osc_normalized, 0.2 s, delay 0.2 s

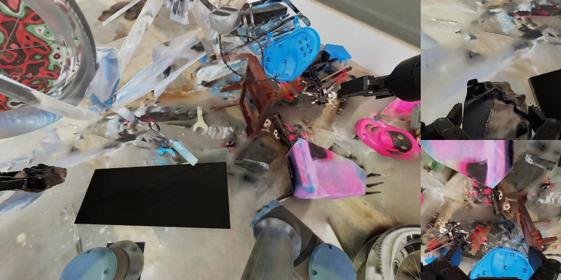R 373 -368 427, 50 -2 -86, 2 100 -1, 88. L 287 654 114, 43 -33 -84, -29 -93 21, 84. Camera 80 -11 759, 47 -1 -88, -2 -100 0

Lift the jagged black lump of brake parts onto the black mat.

[0.000, 0.000, 0.000, 0.000, 0.000, 0.000, -1.00, -0.012, -0.006, 0.008, 0.003, 0.000, 0.006, 0.00]
